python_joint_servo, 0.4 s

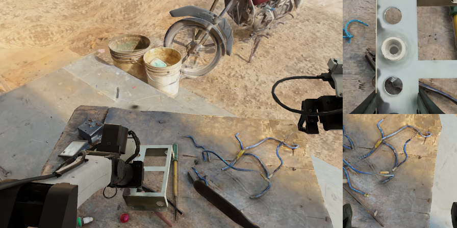R joints -14 76 97 -83 -7 -10, 274 -278 323, 49 0 -87, -3 -100 -2, 98. L joints -10 86 46 -20 7 -4, 340 152 75, 46 -21 -86, -17 -98 14, 36. Camera -117 72 737, 73 -5 -68, -6 -100 0
right.servo_j([-0.242, 1.330, 1.699, -1.445, -0.120, -0.180])
right.gripper.move(0.098)
left.servo_j([-0.166, 1.507, 0.803, -0.350, 0.124, -0.066])
left.gripper.move(0.036)

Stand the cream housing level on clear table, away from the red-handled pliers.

left.servo_j([-0.191, 1.621, 1.086, -0.460, 0.037, -0.114])
left.gripper.move(0.001)
